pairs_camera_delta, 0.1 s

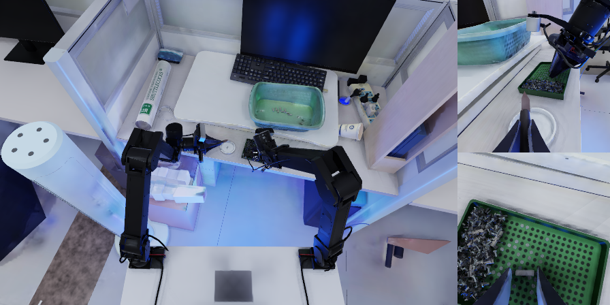R 137 2 1062, -4 -8 100, 100 -2 4, 25. L -44 -40 1047, 98 -6 17, 13 89 -44, 11. Camera 873, 2 -51 -86

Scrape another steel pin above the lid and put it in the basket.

R: grip=-3 | L: position x=+0 y=+0 z=+0 rotation rx=+0.1 ry=+0.0 rz=+0.0 grip=-11
